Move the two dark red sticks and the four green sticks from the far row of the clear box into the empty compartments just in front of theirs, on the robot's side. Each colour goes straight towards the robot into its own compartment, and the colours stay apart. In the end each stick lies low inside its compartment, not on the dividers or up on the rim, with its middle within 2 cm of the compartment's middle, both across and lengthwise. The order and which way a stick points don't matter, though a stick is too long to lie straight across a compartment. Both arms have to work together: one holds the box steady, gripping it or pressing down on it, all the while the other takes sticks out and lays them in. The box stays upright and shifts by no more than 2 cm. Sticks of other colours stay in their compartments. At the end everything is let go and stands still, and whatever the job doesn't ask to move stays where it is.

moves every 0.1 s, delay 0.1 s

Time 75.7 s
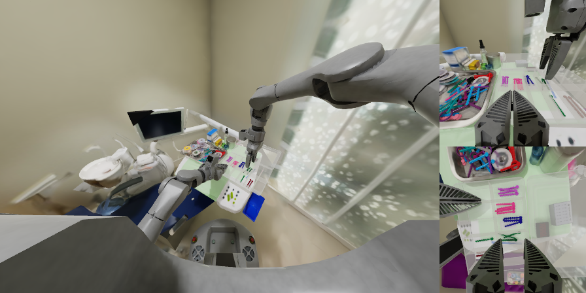C536 R548633389501600500566499575059e578516326 L510637390551547572581500442002e428594254 E500536

R496499499
R497499500
R498499500
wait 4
R494497492497498502480
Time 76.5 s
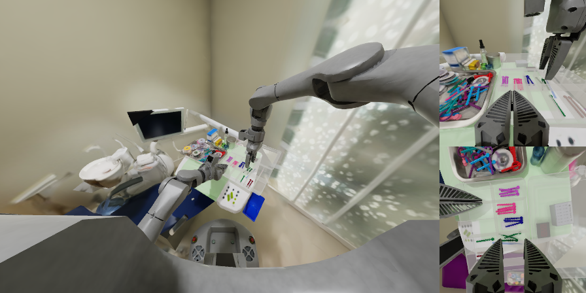C536 R547633388501600500566499575059e578515326 L510637390551547572581500442002e428594254 E500536

R490495484495496504480
R492495485496496504493
R495496487496497503500
R497497490497497502500
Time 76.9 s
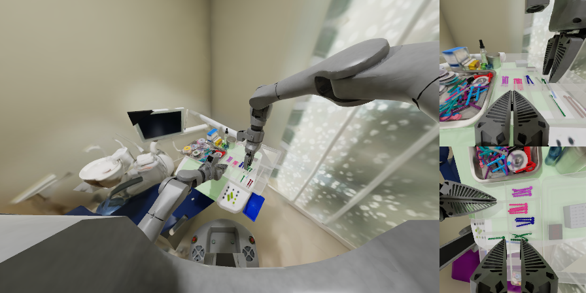C536 R542632381495600493563509578038e579514326 L510637390551547572581500442002e428594254 E500536

R498498493498497502500
R499498494498497502500
R502499497
R502500498499499500500
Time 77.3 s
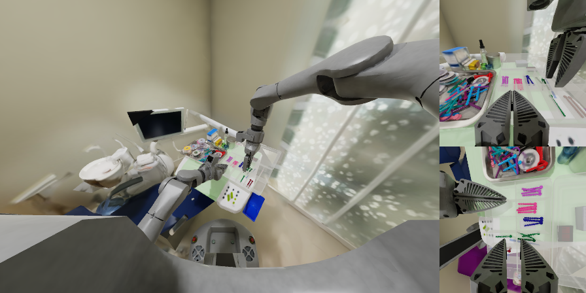C536 R539631377492599488559515579038e580513326 L510637390551547572581500442002e428594254 E500536

R501500498499499500500
R501501498499499500500
R501502497499498501500
R502502498
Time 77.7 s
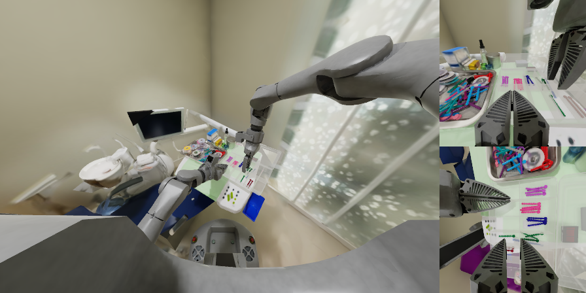C536 R538631375490599486558517580038e580513326 L510637390551547572581500442002e428594254 E500536

R503502499
R504501501
R504501502
R504501502
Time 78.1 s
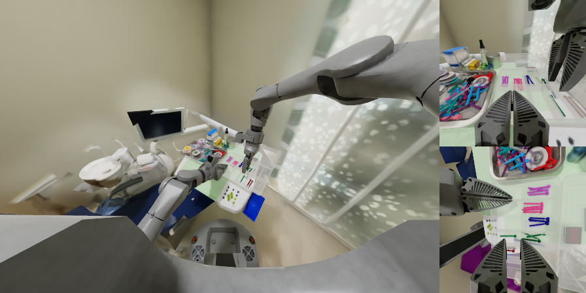C536 R538631374490598485557518580038e580513326 L511637390551547572581500442002e428594254 E500536

R504500502
R504500502
R503500502
R502500502
R502500502
hold
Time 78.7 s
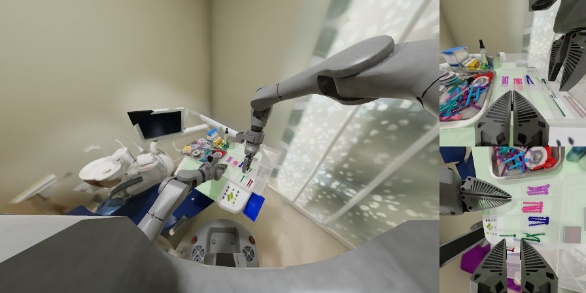C536 R538631374490598485557518580038e580513326 L511637390551547572581500442002e428594254 E500536

hold
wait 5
R499508499
R499516499
R499522497
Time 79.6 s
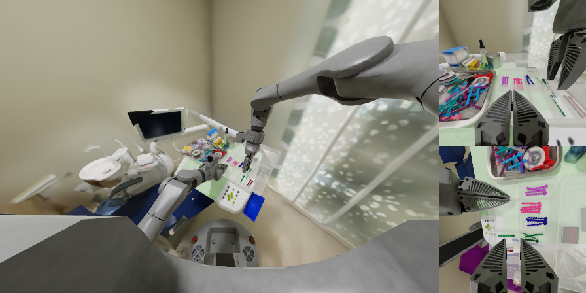C536 R539632376490599486557517580038e580514326 L511637390551547572581500442002e428594254 E500536

R499522495
R499519495
R499516496
R499511497
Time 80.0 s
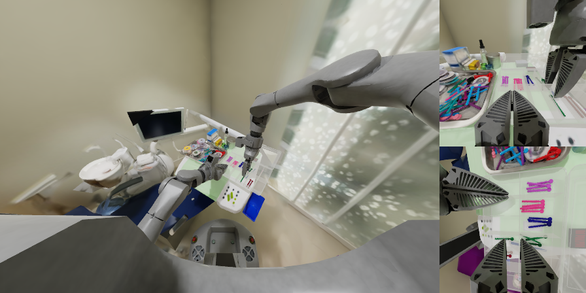C536 R538639375490599486557517580038e580518326 L511637390551547572581500442002e428594254 E500536

R500507497
R500504498
R501503498
R503503501
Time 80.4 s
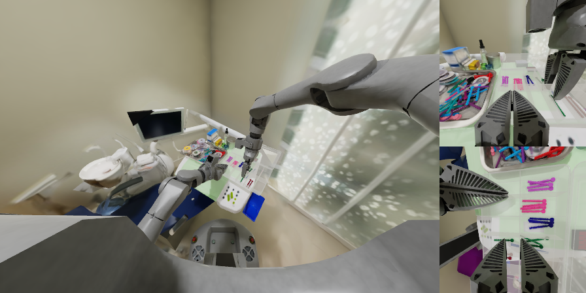C536 R538641375490599486557517580038e579520326 L511637390551547572581500442002e428594254 E500536

R505503504
R505502505
R504502504
R502502502
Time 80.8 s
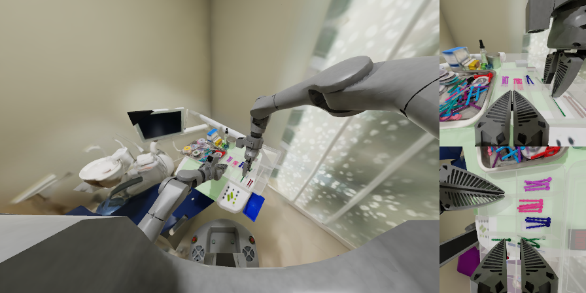C536 R540641377490598486557517580038e579520326 L511637390551547572581500442002e428594254 E500536

R500502500
R500502498
R500501498
R499496497
R499491497
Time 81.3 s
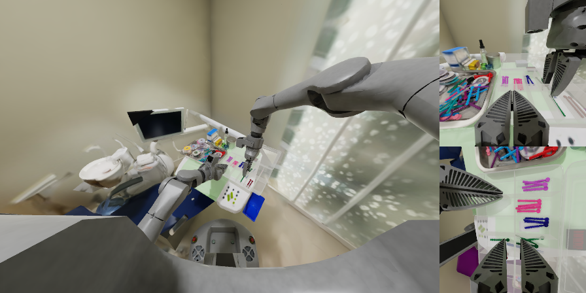C536 R540641377490599486557517580038e578520326 L511637390551547572581500442002e428594254 E500536

R499484498
R498479500
R497478501
R496479500
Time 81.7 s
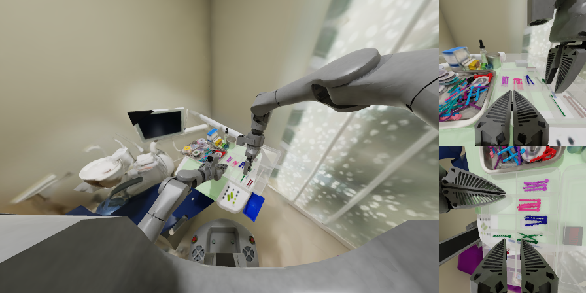C536 R541636376491599486557517581038e579517326 L511637390551547572581500442002e428594254 E500536

R500486507502502499521
R504491515504504497521e499500500
R505496518506504496511
R508501514505504496500
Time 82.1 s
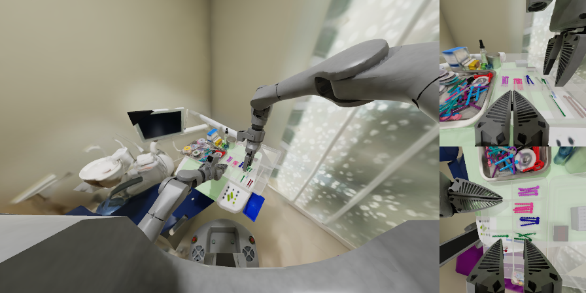C536 R542631381494599491559511580058e579515326 L511637390551547572581500442002e428594254 E500536

R505502509503503498500
R502501508502502499500
R500500506502502499500
R499500503
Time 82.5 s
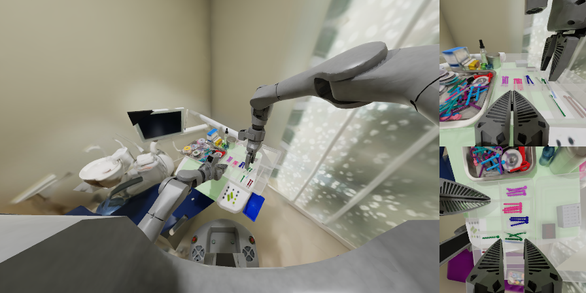C536 R546632386498600496562504578059e579516326 L511637390551547572581500442002e428594254 E500536

R499501502501502499500
R499502503
R499502503501501500500
R500502504502501499500e498497500
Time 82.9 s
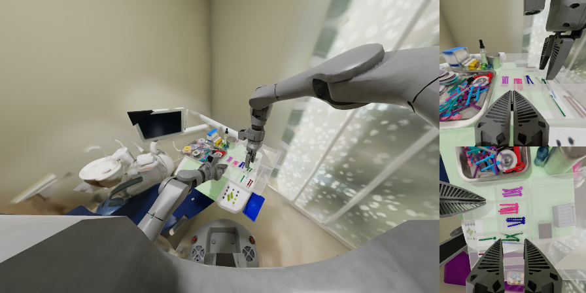C536 R547632388500600498564501577059e578516326 L511637390551547572581500442002e428594254 E500536

R498502502e497496501
R497498502
R497497502
R498497501
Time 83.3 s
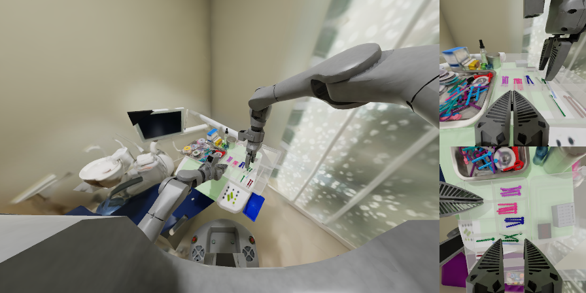C536 R547633388501600499564500577059e578516326 L511637390551547572581500442002e428594254 E500536

R498498501
R498498501
R499498501
hold
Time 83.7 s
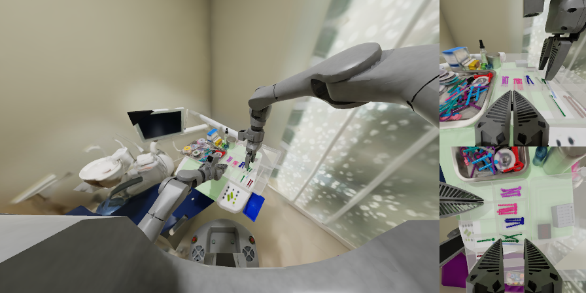C536 R547633388501600500564500576059e577515326 L511637390551547572581500442002e428594254 E500536

hold
hold
hold
R495498491497499502480
R491495483495498504480
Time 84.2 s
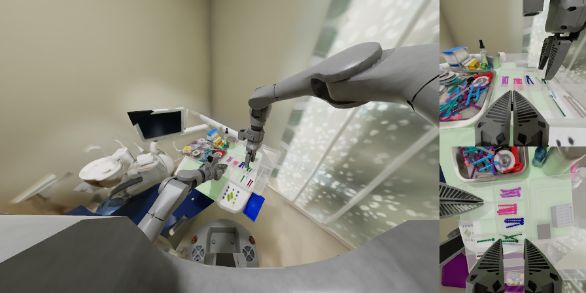C536 R546633388500600499564501576053e578515326 L511637390551547572581500442002e428594254 E500536

R491495482495496504493
R494497485496496503500
R495498488496497503500
R496499490497498502500
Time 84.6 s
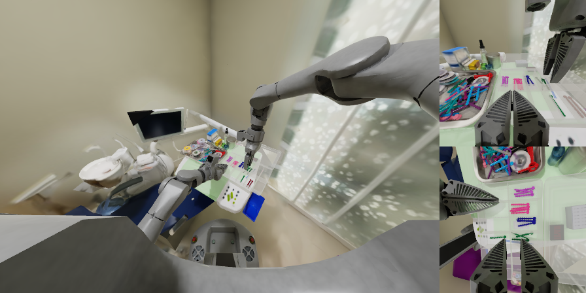C536 R541631381494599491561511579038e579513326 L511637390551547572581500442002e428594254 E500536

R497499493498498501500
R498499494
R499500495499498501500
R499501495498499501500
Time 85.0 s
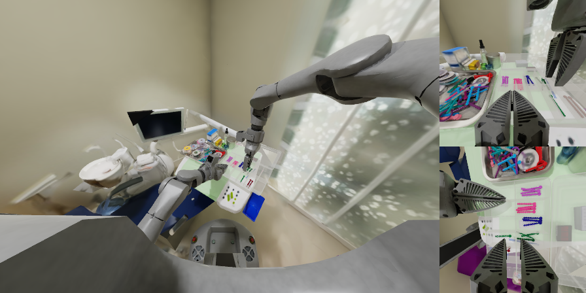C536 R540631377492599488559514579038e579513326 L511637390551547572581500442002e428594254 E500536

R499502495498499501500
R499502495
R500503495499498500500
R500502496
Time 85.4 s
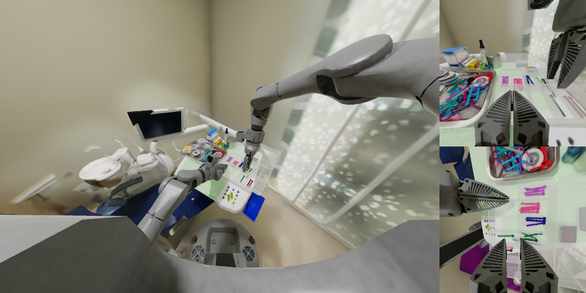C536 R539631376490599486558517580038e580513326 L511637390551547572581500442002e428594254 E500536

R502502499
R502502500
R502502500
R502502500
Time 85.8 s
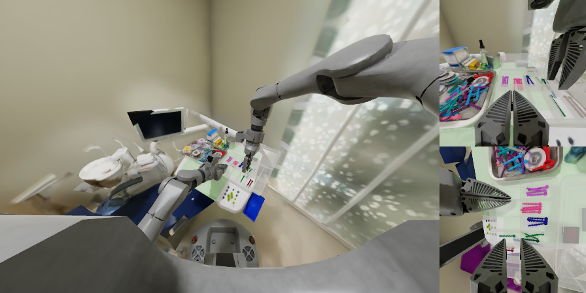C536 R538631375490598485557518580038e580513326 L511637390551547572581500442002e428594254 E500536

R501502499
R501502499
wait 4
R501508500
R501516500
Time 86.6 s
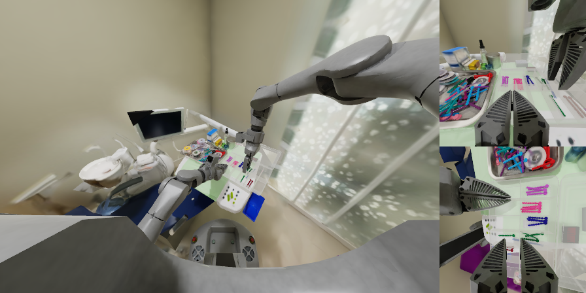C536 R539631375490598485557517580038e580513326 L511637390551547572581500442002e428594254 E500536

R500520499
R499520498
R499516498
R498512499
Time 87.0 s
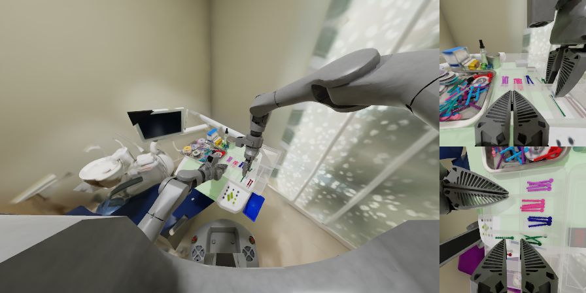C536 R539639375491599486557517581038e579518326 L511637390551547572581500442002e428594254 E500536

R498507500
R499504500
hold
R500501501
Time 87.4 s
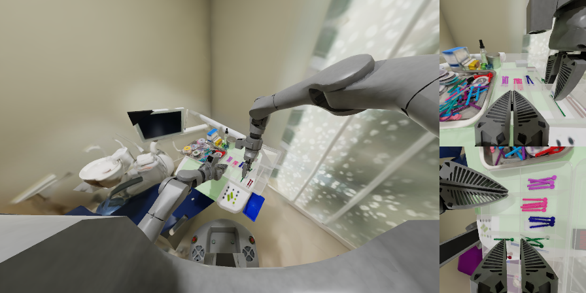C536 R539641374491598485557517580038e579520326 L511637390551547572581500442002e428594254 E500536

R502501504
R504501508
R505501509
R506501510
R505501508
